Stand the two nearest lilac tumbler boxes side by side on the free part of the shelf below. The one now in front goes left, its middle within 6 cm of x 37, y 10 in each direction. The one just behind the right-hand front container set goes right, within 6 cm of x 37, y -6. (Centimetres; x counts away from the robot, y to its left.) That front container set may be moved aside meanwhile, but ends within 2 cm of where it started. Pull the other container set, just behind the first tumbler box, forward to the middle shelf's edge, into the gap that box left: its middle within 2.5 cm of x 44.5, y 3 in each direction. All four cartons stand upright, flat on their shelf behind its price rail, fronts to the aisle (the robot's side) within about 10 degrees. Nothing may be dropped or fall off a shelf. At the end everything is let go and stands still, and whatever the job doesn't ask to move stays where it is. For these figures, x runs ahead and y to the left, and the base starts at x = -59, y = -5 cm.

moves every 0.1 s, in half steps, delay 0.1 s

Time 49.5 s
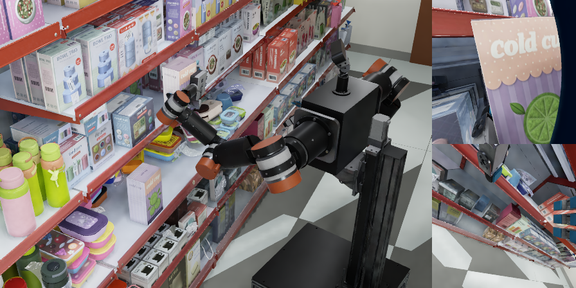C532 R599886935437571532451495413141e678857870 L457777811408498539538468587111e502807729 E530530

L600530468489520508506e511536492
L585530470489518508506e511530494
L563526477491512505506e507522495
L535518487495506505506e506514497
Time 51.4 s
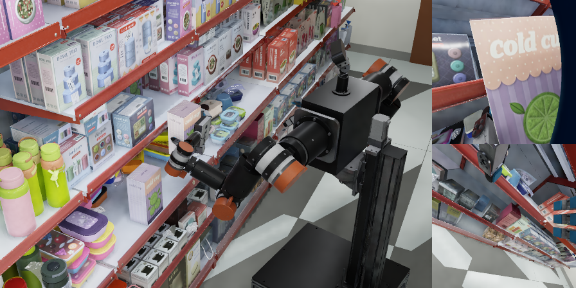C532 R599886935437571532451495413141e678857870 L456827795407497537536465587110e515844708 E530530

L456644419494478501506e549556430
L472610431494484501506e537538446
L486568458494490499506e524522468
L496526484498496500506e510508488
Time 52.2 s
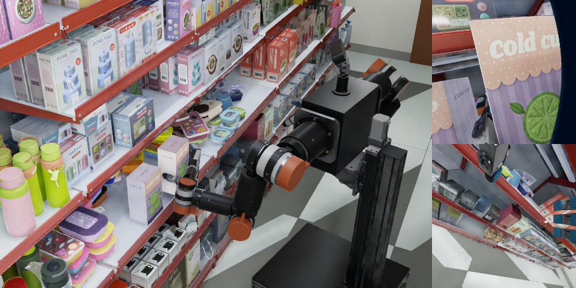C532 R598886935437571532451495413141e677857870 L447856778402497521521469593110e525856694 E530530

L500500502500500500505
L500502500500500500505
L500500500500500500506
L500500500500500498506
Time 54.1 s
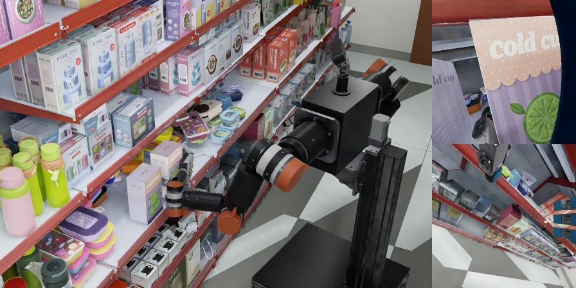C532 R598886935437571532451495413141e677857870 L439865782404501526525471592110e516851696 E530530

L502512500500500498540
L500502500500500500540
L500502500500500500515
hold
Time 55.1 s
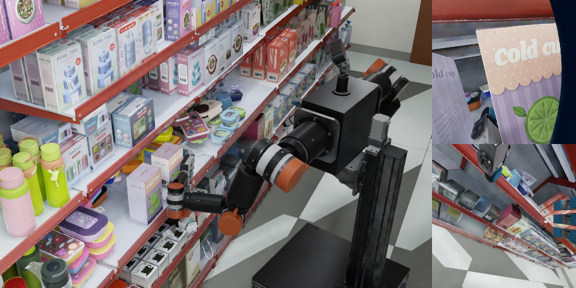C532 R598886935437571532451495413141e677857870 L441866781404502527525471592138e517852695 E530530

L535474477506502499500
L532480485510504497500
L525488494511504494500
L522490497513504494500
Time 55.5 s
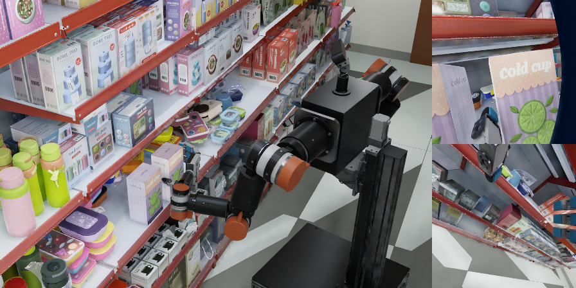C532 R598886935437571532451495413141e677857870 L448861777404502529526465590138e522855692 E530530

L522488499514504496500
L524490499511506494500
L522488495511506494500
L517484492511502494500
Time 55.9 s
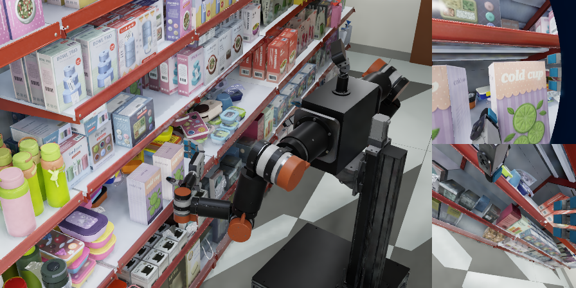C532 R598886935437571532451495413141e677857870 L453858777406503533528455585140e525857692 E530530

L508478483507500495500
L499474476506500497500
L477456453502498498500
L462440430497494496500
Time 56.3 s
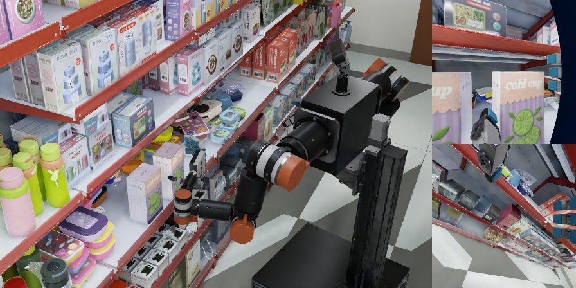C532 R598886935437571532451495413141e677857870 L453852772406505533526449582140e524857690 E530530

L456434427498492498500
L456434427498492498500
L455434425497492496500
L455434425497492496500
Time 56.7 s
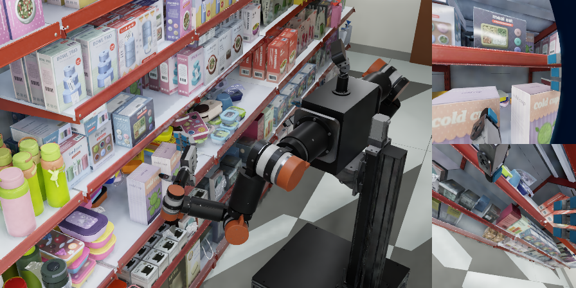C532 R598886935437571532451495413141e677857870 L445838756404509528520450584142e515854684 E530530

L456432427496492499500
L453432426496492499500
L455432425498494498500
L456432427498492498500
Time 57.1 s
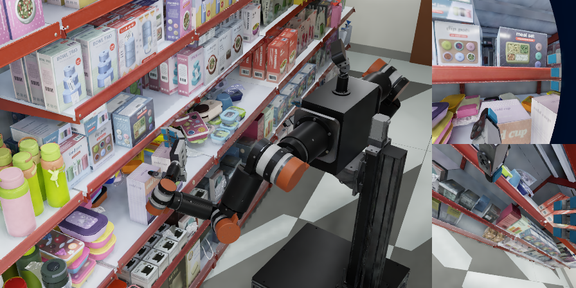C532 R598886935437571532451495413141e677857870 L435823739403513522514452587142e502847677 E530530

L456432427498492498500
L458432427498494498500
L455432425497492496500
L455432425497492496500
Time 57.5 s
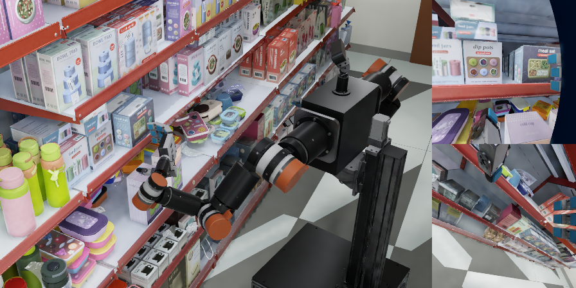C532 R598886935437571532451495413141e677857870 L426809723403516517508453588142e490835669 E530530

L461438435498494498500
L466444442498494498500
L473456453498494498500
L479464463498496498500
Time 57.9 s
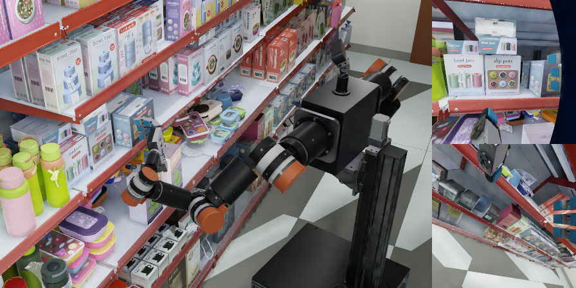C532 R598886935437571532451495413141e677857870 L418796710402519512502454589142e482822662 E530530

L489482479
L497494492
hold
hold
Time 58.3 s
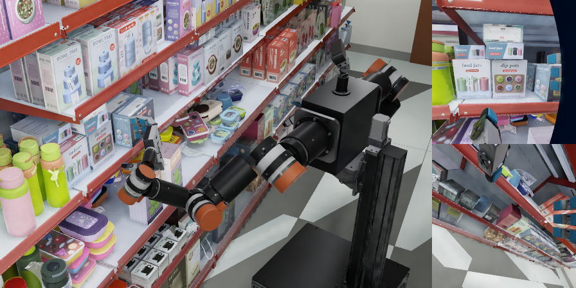C532 R598886935437571532451495413141e677857870 L415792705403520510501455589142e480817659 E530530

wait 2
L489500506
L477500511
L477500511
L477500509
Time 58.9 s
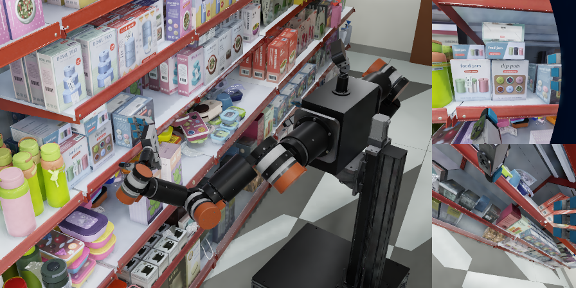C532 R598886935437571532451495413141e677857870 L412792707402519511501455589142e480815659 E530530

L475500509
L477502511
L477500511
L475500511
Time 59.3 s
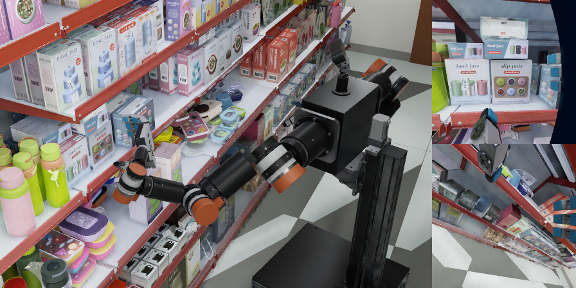C532 R598886935437571532451495413141e677857870 L407792709402519510501455589142e478812660 E530530

L475500511
L477500511
L477500511
L475500511
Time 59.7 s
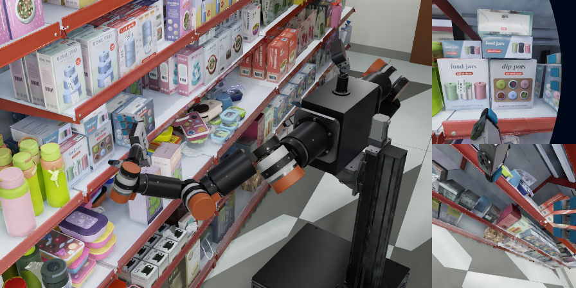C532 R598886935437571532451495413141e677857870 L402793712402519510501455589142e477807662 E530530

L475500511
L477498511
L477498511
L477500511
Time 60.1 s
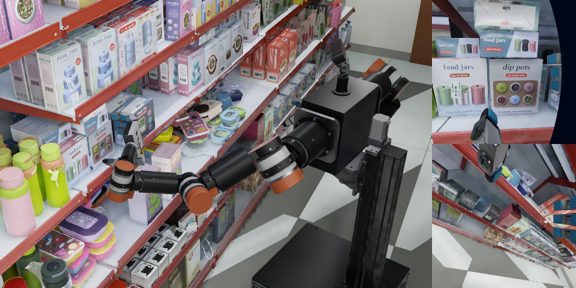C532 R598886935437571532451495413141e677857870 L396793714402519510501455589142e475801663 E530530

L478500515
L480498519
L493498521
L503498524
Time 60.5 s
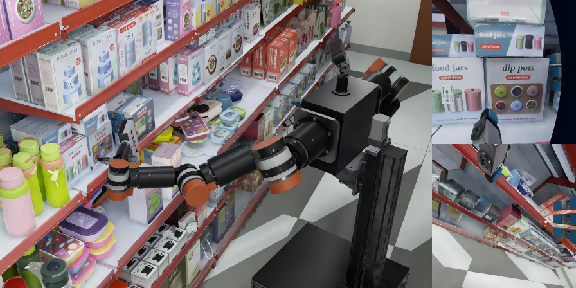C532 R598886935437571532451495413141e677857870 L392793717402519510501455589142e474795666 E530530

L507502525
L512502527
L512502527
L511502525
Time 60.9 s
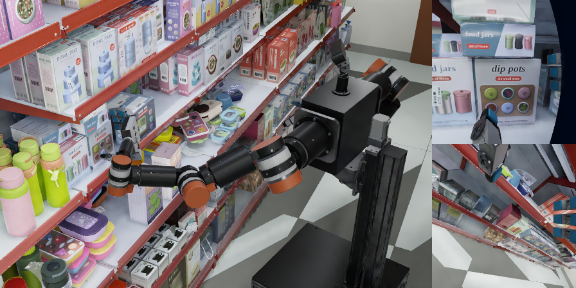C532 R598886935437571532451495413141e677857870 L394792723402520510500455589141e475799669 E530530

L511500525
L511502525
L511502525
L511502523
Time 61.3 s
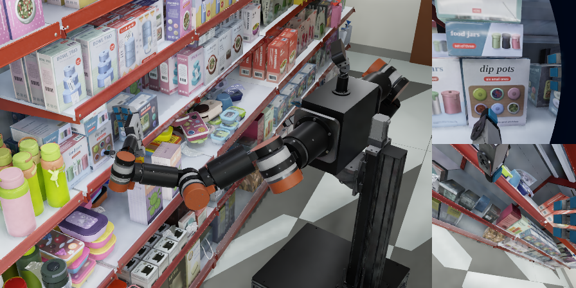C532 R598886935437571532451495413141e677857870 L396792728402520510500455589141e475803671 E530530

L511502523
L511502525
L512502527
L511500525
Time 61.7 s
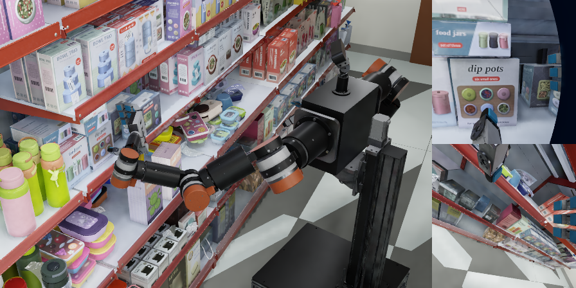C532 R598886935437571532451495413141e677857870 L399792734402520510500455589141e476806674 E530530

L511500525
L511502525
L511502525
L509502525
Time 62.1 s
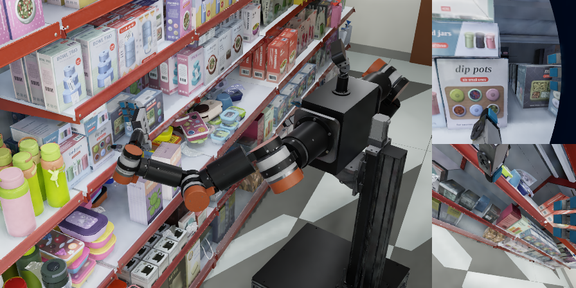C532 R598886935437571532451495413141e677857870 L401792739402520510500455589140e477809677 E530530

L511502525
L511502525
L511502525
L511502525
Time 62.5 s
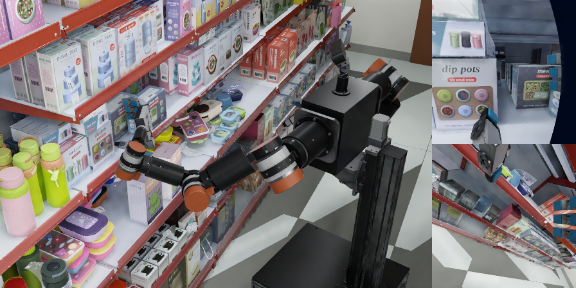C532 R598886935437571532451495413141e677857870 L403792744402519510500455589140e478811680 E530530

L511502525
L511500525
L511500525
L511502525
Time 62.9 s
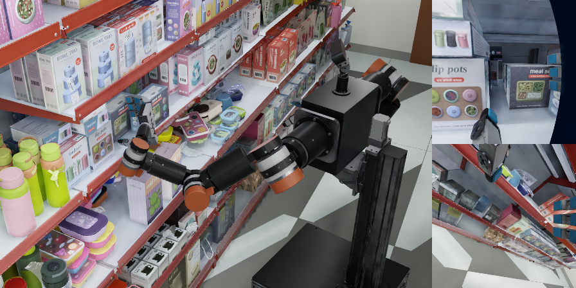C532 R598886935437571532451495413141e677857870 L406792750402520510500455589140e479813683 E530530

L511502525
L511502525
L511502525
L511502525
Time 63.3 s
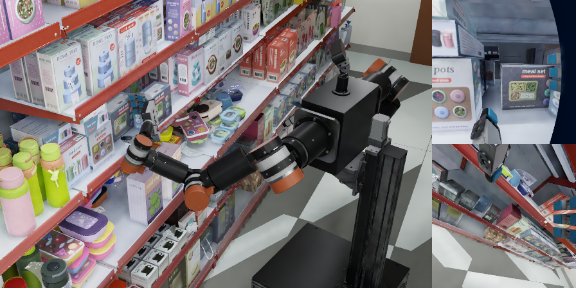C532 R598886935437571531451495413141e677857870 L408792755402519510500455589140e480814686 E530530

L511500525
L511500525
L513502524
L511502525
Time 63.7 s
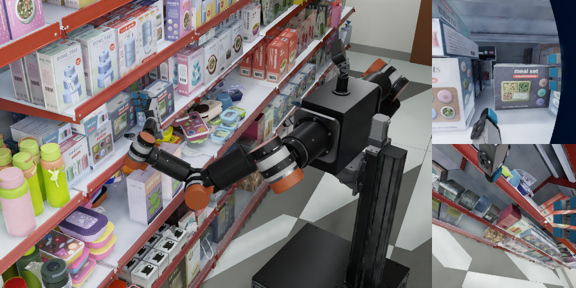C532 R598886935437571531451495413141e677857870 L411792760402520510500455589140e481815689 E530530

L511502525
L511500525
L511500525
L513500524500502500500
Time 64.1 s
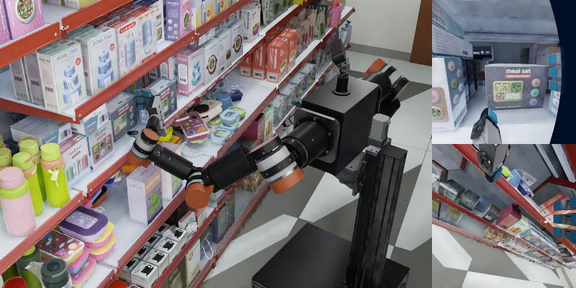C532 R598886935437571531451495413141e677857870 L413793766402520510500455589140e483816692 E530530

L511500525
L509500525
L511502523
L511502519
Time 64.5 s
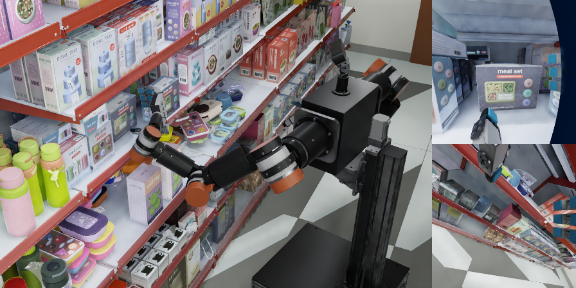C532 R598886935437571531451495413141e677857870 L416792771403520511501455589140e484816695 E530530

L508500515
L506500511
L503500510
L496486488500500500462
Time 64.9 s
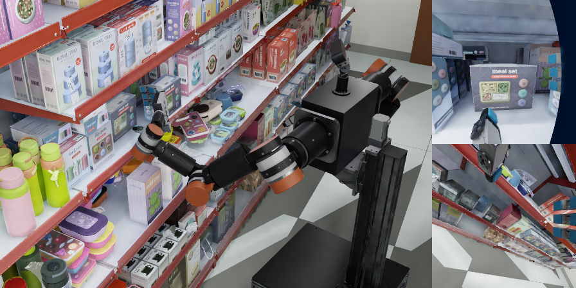C532 R598886935437571531451495413141e677857870 L417792774403520511501455589140e484816697 E530530

L491472467500500500461
L490476471500500500507
L494484483
L497492492
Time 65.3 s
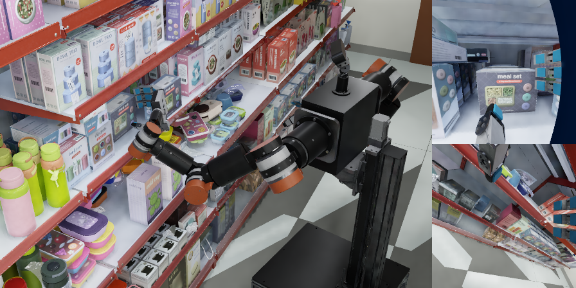C532 R598886935437571532451495413141e677857870 L416788770403520512502455590098e483814695 E530530

hold
hold
hold
L502502502504498497500e502504500
L505502509511496488500e506516501
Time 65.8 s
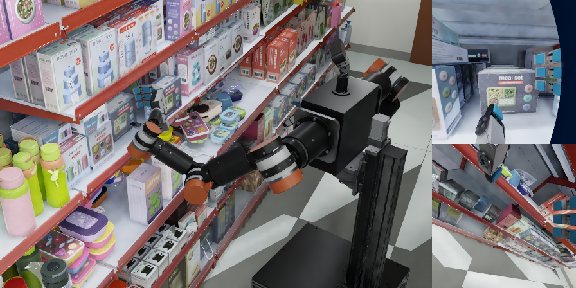C532 R598886935437571532451495413141e677857870 L416787769403520511501455589098e482814695 E530530

L513504518519494477500e512526502
L524504525530492466500e521540503
L532506530536492457500e527550504
L541506531542494450500e533554502
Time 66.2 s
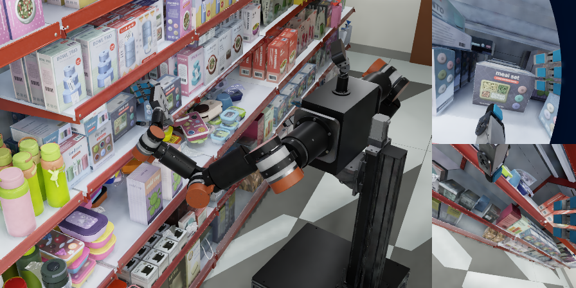C532 R598886935437571532451495413141e677857870 L419787773409539512484440579098e486820695 E530530

L548502528545498443500e534556499
L554498523546504441500e536554499
L553494515545506443500e538552499
L548494510541506446500e536546497
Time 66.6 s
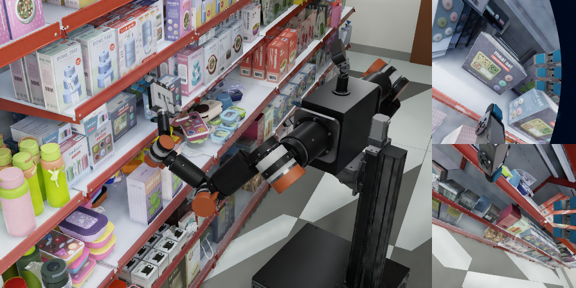C532 R598886935437571532451495413141e677857870 L430786779434568531454430555099e493832695 E530530

L539492505536506453500e534538495
L528494500527506464500e524528497
L516498498515504480500e514516498
L506502499505502493500e506506499
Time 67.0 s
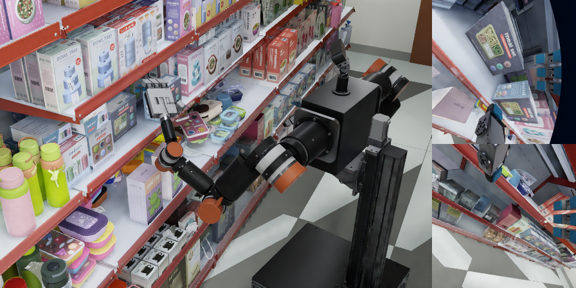C532 R598886935437571532451495413141e677857870 L438784780459575552434437540099e499839694 E530530

hold
hold
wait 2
L498500502e500500502
L490500503498496500500e499496508
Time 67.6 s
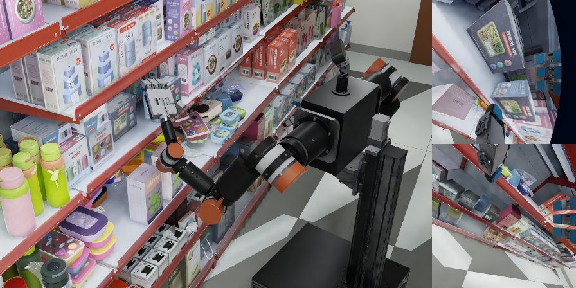C532 R598886935437571532451495413141e677857870 L438784779461575553433437540099e500839695 E530530

L483498506498492498500e500494516
L475496508497490494500e501492524
L469496508497486492500e502488530
L461494511497484492500e503486534
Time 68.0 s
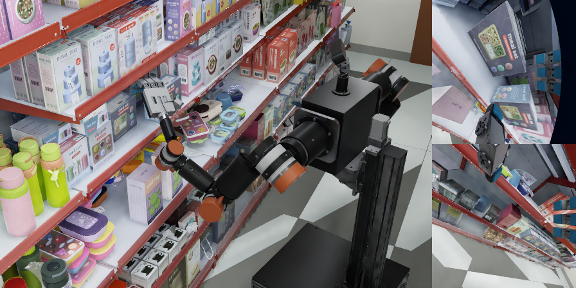C532 R598886935437571532451495413141e677857870 L434784781460578549429440537099e500838699 E530530

L459494512497482492500e503482538
L457494510497480490500e506480542
L455494510496478488500e506476546
L453492509496478488500e507472548
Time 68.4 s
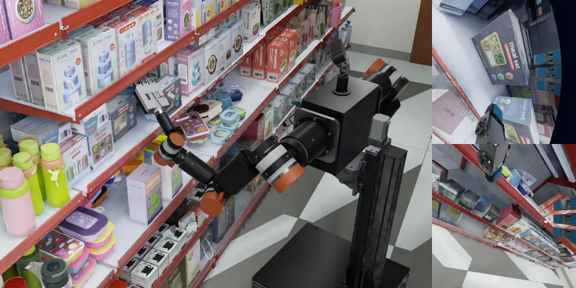C532 R598886935437571532451495413141e677857870 L424783783459582540420447527099e501834707 E530530

L454494506498478486500e507470548
L458494506498478486500e510470545
L465494507498480488500e510468545
L469494506498480488500e512468543
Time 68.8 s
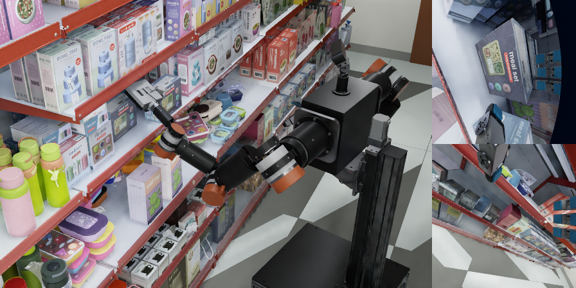C532 R598886935437571532451495413141e677857870 L414782784462587531411456513099e503827717 E530530

L473496506498480488500e514466541
L476494505499482490500e513468539
L480496505499486490500e513468533
L486496504499488492500e510472529
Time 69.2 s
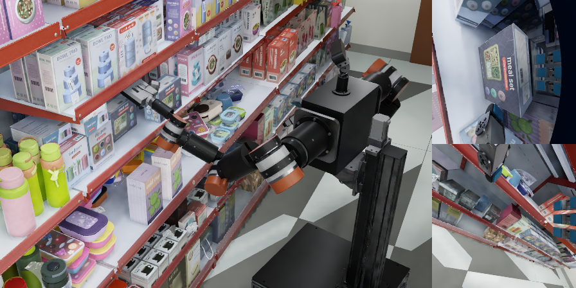C532 R598886935437571532451495413141e677857870 L408781785466591525407464500099e506820726 E530530

L488496504497488494500e511476523
L493498505497492494500e509480519
L497498505499494496500e506486513
Le505494507
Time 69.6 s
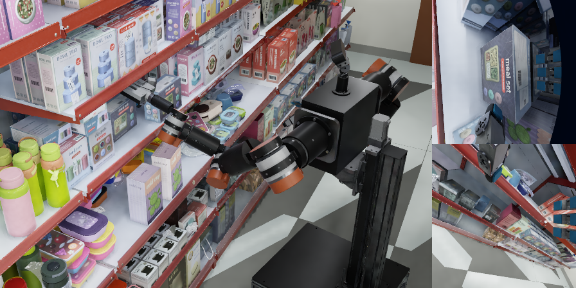C532 R598886935437571532451495413141e677857870 L406781786468593521405469493099e508815730 E530530

Le501496504
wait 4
L500502500
L500504500
L500506500
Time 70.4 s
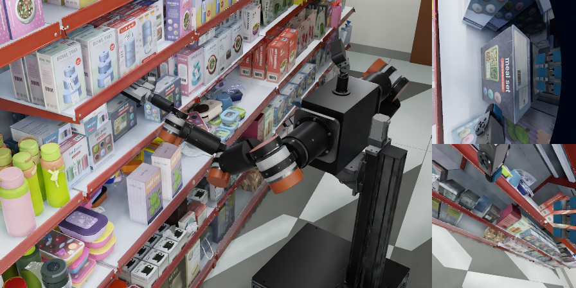C532 R598886935437571532451495413141e677857870 L406781786468593521405469492099e508815731 E530530

L500506500
L500506500
L500506500e488508487
L498506500e488508486
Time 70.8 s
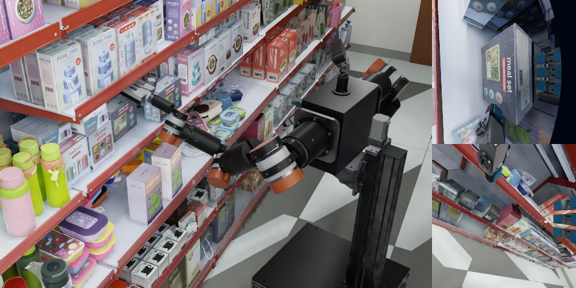C532 R598886935437571532451495413141e677857870 L406782786469593521405470492099e508816731 E530530

L498506498
L500506500500500498500
L500506500
L500506500e490506489
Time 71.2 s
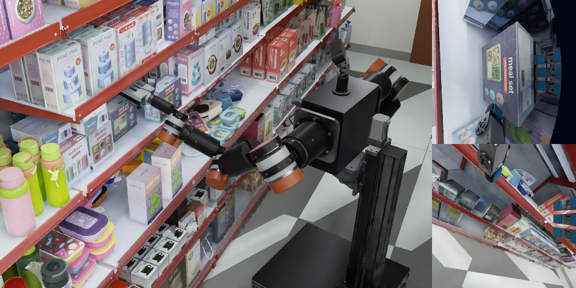C532 R598886935437571532451495413141e677857870 L406783786469593521405470492099e507817729 E530530

L500506502e490508487
L500506500
L500506500
L500506500
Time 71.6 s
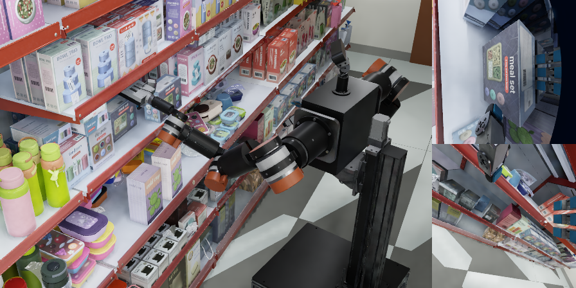C532 R598886935437571532451495413141e677857870 L406784786469593521405470492100e506818728 E530530

L500506500
L500506500498500498500
L500506500
L500504500e490508487
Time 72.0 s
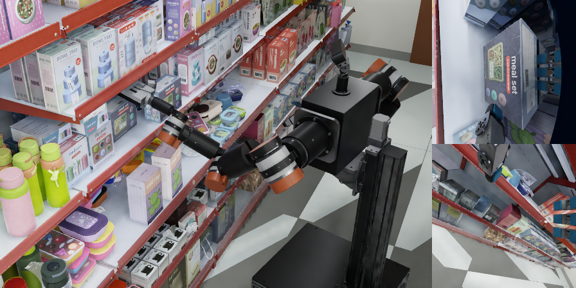C532 R598886935437571532451495413141e677857870 L406785786470593520405471492101e506818727 E530530

L500506500e490510485
L498508498
L500506500
L500506500
